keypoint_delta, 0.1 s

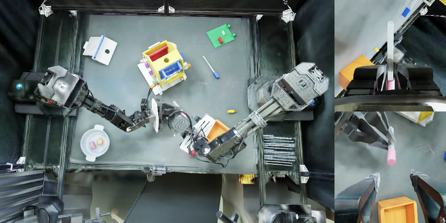R 94 906 134, -22 79 57, 62 -34 71, 40. L 56 975 191, 91 26 33, -2 -75 66, 9. Camera 1064, 1 98 19, 100 -1 0

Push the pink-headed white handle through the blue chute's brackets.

R489523512505496512501495503 L500500500500507494500493506
